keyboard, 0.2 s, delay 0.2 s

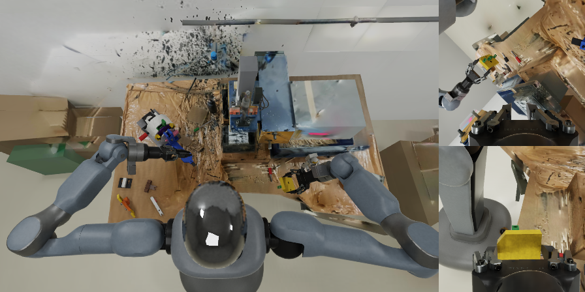R 294 1150 245, -58 81 -8, -20 -5 98, 70. L -143 990 346, 88 45 13, -41 63 66, 24. Camera 1283, -1 93 36, 100 1 0

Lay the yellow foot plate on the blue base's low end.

R> a8 r3 k1 e1 j2 x16 L> d5 r1 s4 i1 e2
